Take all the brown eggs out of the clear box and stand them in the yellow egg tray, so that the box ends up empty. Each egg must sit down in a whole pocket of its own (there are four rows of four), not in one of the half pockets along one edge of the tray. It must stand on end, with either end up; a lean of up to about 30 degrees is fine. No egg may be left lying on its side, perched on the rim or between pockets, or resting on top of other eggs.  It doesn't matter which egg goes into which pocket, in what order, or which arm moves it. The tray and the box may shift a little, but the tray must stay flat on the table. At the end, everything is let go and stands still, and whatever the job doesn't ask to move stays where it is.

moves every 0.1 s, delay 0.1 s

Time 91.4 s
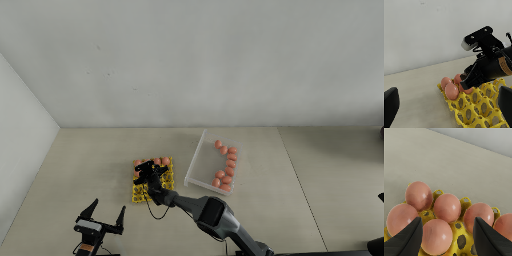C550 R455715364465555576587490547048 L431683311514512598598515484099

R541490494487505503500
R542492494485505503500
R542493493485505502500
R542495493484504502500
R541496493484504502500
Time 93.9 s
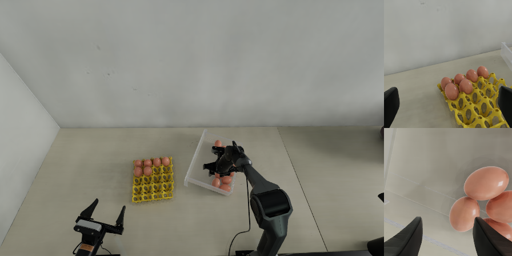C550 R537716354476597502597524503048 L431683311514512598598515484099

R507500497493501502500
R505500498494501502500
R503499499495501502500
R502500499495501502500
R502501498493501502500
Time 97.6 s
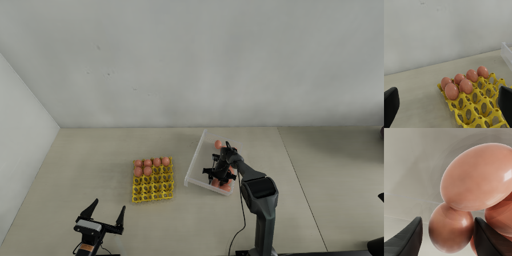C550 R538732349482596481598516485047 L431683311514512598598515484099

R501503499500500499492
R500501500500500499492
R500501500500500499492
R500501500500500499495
R500500500500500500495
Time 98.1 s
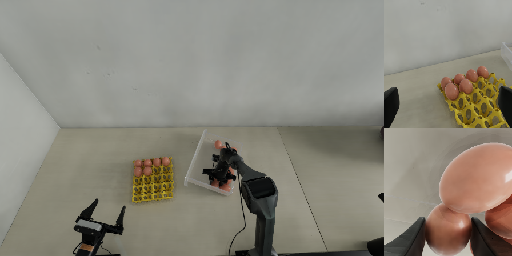C550 R538733349482597481598515485042 L431683311514512598598515484099

R500500500500500500506
hold
R502492501
R503483502
R505471504503500500500
R506459506506501501500
R497455508509500500500
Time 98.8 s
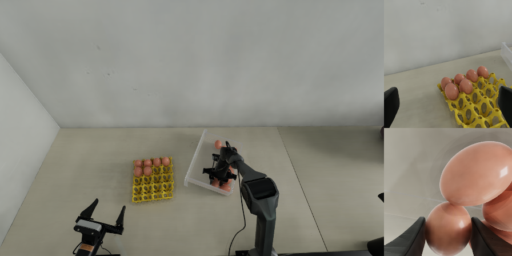C550 R538729350483597482598515486042 L431683311514512598598515484099

R489456509511499499500
R476463508514496498500
R466469507515494497500
R460475509519494496500
R459479512522494496500
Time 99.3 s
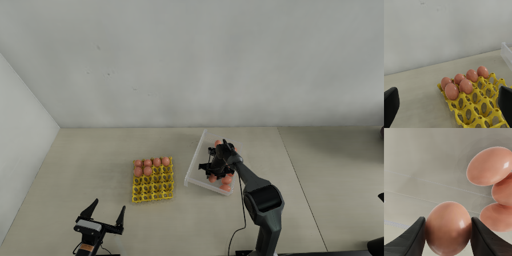C550 R529716352487599498599512494042 L431683311514512598598515484099

R458481514523495498500
R458484512521496498500
R459485511519497499500
R458486510518497499500
R457486511518497499500
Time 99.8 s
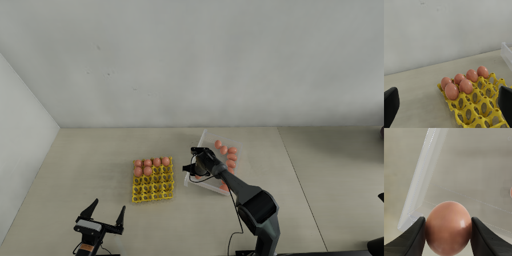C550 R512712355491597524600508505042 L431683311514512598598515484099

R457486512518497499500
R456488513518497499500
R455490513518496499500
R456490513518496499500
R455490512520496498500
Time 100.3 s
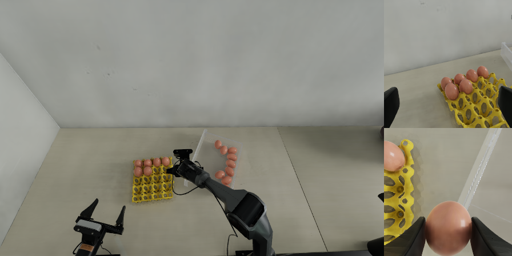C550 R497711357493590543599503512042 L431683311514512598598515484099

R456490512522495498500
R455491512524495498500
R456491512524494498500
R469492510517496500500
R473492509516496500500
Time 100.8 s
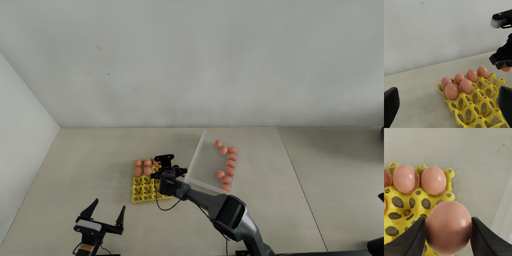C550 R479711360492575566598493519042 L431683311514512598598515484099

R475492508515497500500
R476493509514498500500
R480493507511498500500
R484493506511498500500
R489493506512499499500
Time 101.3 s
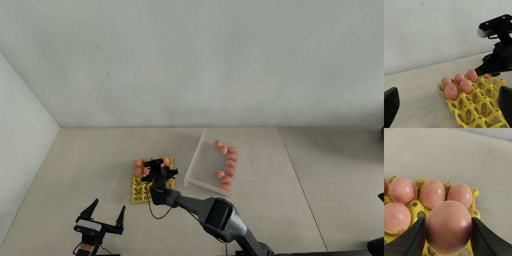C550 R469712362488563576596489525042 L431683311514512598598515484099

R491494506511500499500
R493494505511500499500
R494494505510500499500
R496492505508500500500
R498494505509500499500
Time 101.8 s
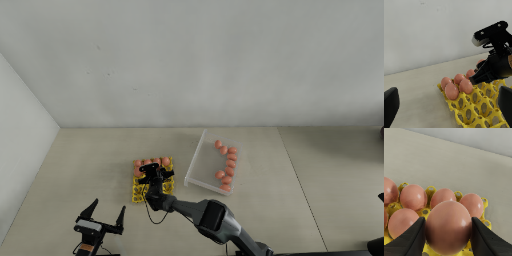C550 R464713363486554583595484527042 L431683311514512598598515484099

R499496505511500499500
R501496504509500499500
R503495503506501499500
R504494503503502500500
R504492504503502500500
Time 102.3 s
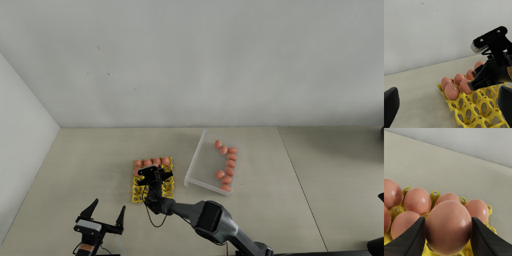C550 R463714363484547587594481528042 L431683311514512598598515484099

R504493503502502500500
R504493503502502500500
R504494503
R503495503
R501496502
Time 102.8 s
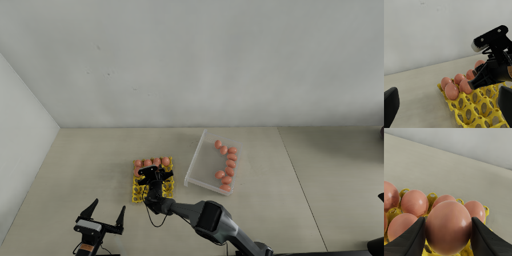C550 R463713363485546587594480526042 L431683311514512598598515484099

R500496501
R500497500
R499497500
R499497500
R500498500
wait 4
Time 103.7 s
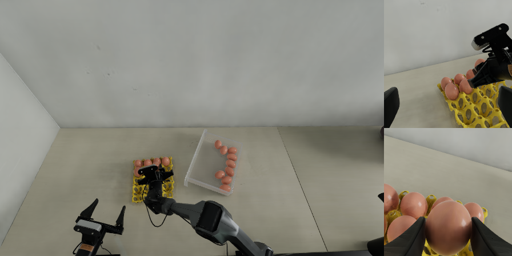C550 R464712364485546588595481526042 L431683311514512598598515484099

hold
R500509506500505503500
R500518512500509506500
R500525513499511507500
R502531512498510506500
R504529508498507503500
R504524505499505502500
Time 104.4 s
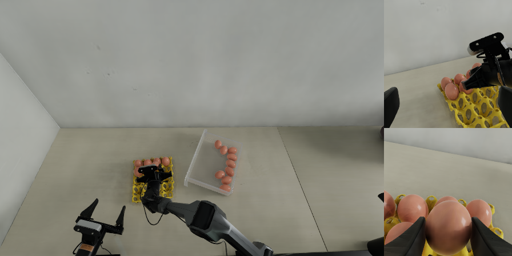C550 R462719367491544589598488516042 L431683311514512598598515484099

R503518502499503501500
R502514502
R502510501
R502508501
R502507502500500499514
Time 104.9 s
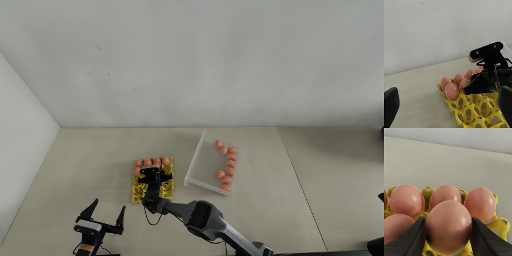C550 R463723367492545589598489514042 L431683311514512598598515484099

R502506501500500499506
R502507501
R502508501
R502508500
R502507500
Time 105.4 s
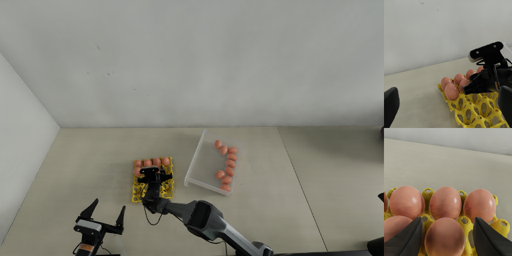C550 R463723368492544589598489514048 L431683311514512598598515484099

R502505500
R500496499
R497487497
R496476494
R495465492
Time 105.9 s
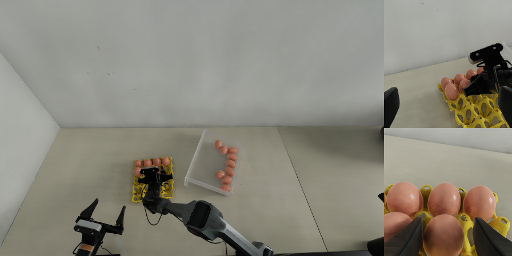C550 R463723368493545589598488514048 L431683311514512598598515484099

R508464493498498498500
R518468492495494495500
R529481492492490490500
R534491494489486487500
R537497495487485485500
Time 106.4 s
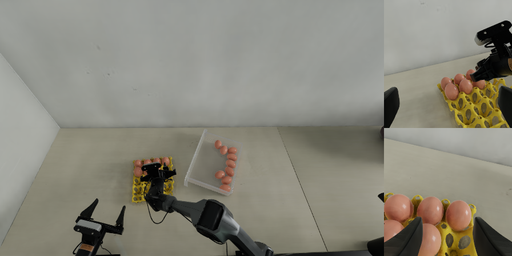C550 R470712365491549586596481521048 L431683311514512598598515484099

R537498495487484485500
R536499494487483485500
R535500494487483485500
R535500494487483486500
R535501493487483486500
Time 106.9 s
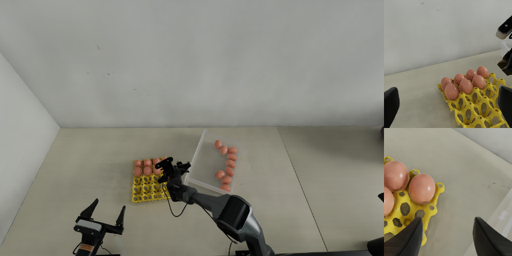C550 R487711365488566574583466544048 L431683311514512598598515484099

R535501493488483486500
R534501493488483486500
R534501494488482486500
R533500494488482487500
R533501494488482487500
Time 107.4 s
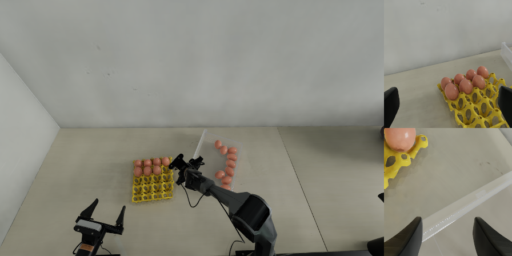C550 R506712364492582557561458568048 L431683311514512598598515484099

R533501494488483487500
R535502494488483486500
R537502494488484486500
R536501496488484486500
R535500497489484486500
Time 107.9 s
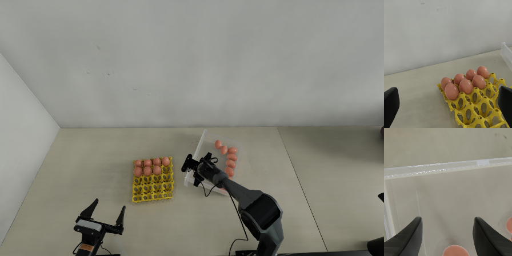C550 R523715362500592540534462586048 L431683311514512598598515484099

R532499498489484487500
R528500498489484487500
R517500499492488492500
R513502499493489492500
R511503500493490492500
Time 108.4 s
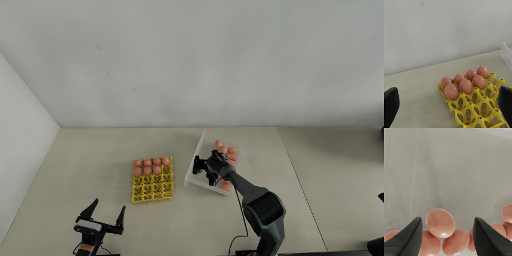C550 R534715362510595528511471595048 L431683311514512598598515484099

R510502500493491492500
R510502501493490491500
R509502501493490492500
R508502501494490492500
R506501501495492494500
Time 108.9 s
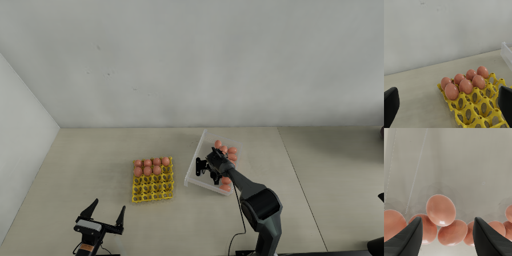C550 R538716362518596521497479598048 L431683311514512598598515484099

R505501502493490491500
R505502502491488488500
R503501501493490491500
R501502500494491493500
R498501501495491494500
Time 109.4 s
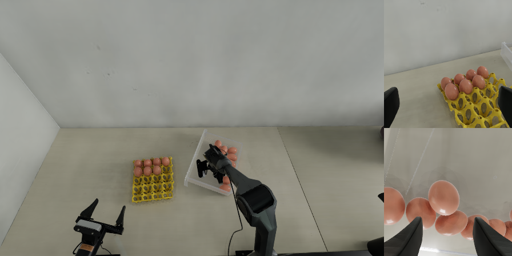C550 R542717362529595514484490598048 L431683311514512598598515484099

R496500501497493496500
R496500501498496498500
R495499501
R495499501
R495500501
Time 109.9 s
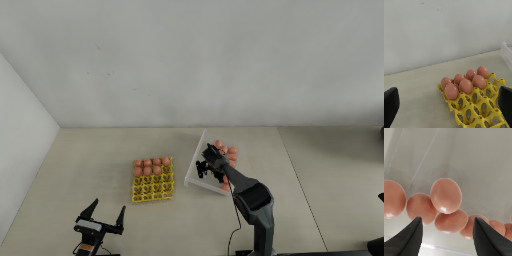C550 R543717362533594512479495598048 L431683311514512598598515484099

R495500501
R496500501
R497500501
hold
hold
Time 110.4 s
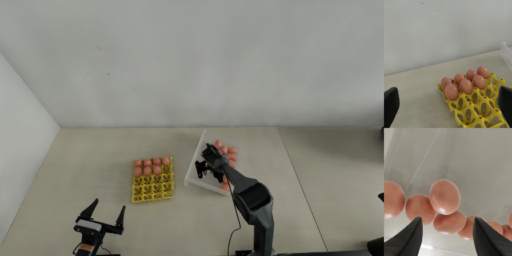C550 R542717362532594513477495597048 L431683311514512598598515484099

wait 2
R502513502500498500500
R504523503499497500500
R505524502
R505524503
R507521504500498499500
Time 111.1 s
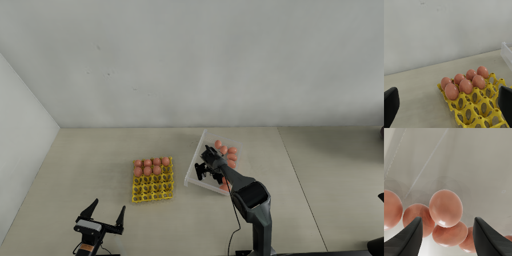C550 R541723362532594512475497597048 L431683311514512598598515484099

R508519504
R507514503
R507512503
R506511502
R506511502
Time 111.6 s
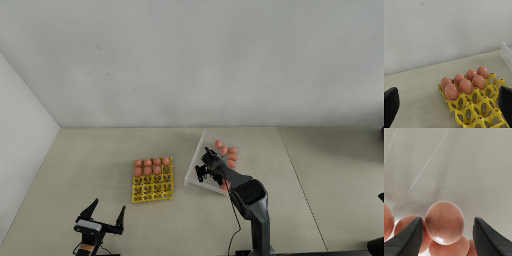C550 R542729363532594512473497596048 L431683311514512598598515484099

R506511502
R506508501
R506507501
R505507501
R505506501
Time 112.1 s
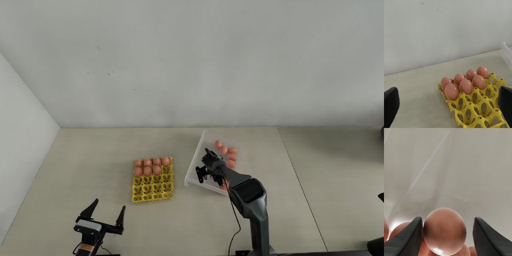C550 R543732364532594512472497596048 L431683311514512598598515484099

R505505500
R505504500
R505503500
R505503500501501500495
R505503501501501500495
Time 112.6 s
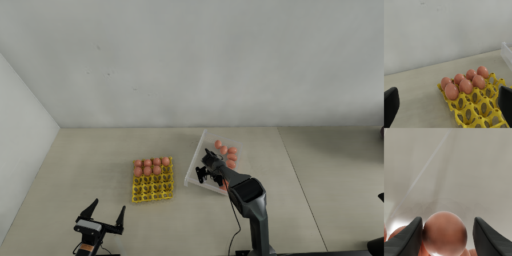C550 R543733364532594512472497596046 L431683311514512598598515484099

R504502501500501500492
R502500501500501500492
R501500500500500500492
R500500500500500500495
R500500500500500500495
